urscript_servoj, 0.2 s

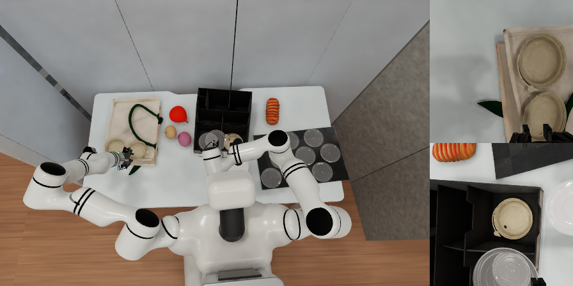R joints 91 114 32 76 53 -84 13, 341 32 133, 39 -2 -92, -92 6 -39, 4. L joints -44 -39 2 -95 -107 9 84, 332 404 120, 34 -7 -94, 92 -19 34, 23. Camera -40 37 1278, 34 0 -94, -4 -100 -1
servoj([1.5898, 1.9967, 0.5651, 1.3235, 0.9251, -1.4651, 0.2260]) # right
rq_move(240) # right
servoj([-0.7726, -0.6790, 0.0414, -1.6513, -1.8638, 0.1535, 1.4612]) # left
rq_move(161) # left

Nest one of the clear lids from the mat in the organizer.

servoj([1.6763, 2.0425, 0.5499, 1.2163, 0.9715, -1.4240, 0.2260]) # right
rq_move(255) # right
rq_move(162) # left
